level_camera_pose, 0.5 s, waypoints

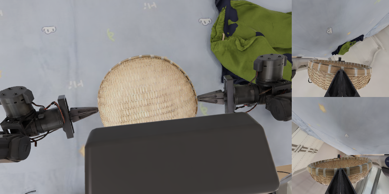R 151 570 118, -98 22 -4, 14 48 -86, 0. L -141 567 85, 94 22 26, -13 -46 88, 0. Camera 749, 0 98 21, 100 0 0
R538643280402522496514548414000 L465642271594522526487454588000

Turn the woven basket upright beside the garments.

R536641278401514492516578440000 L468641269597513521496424565000
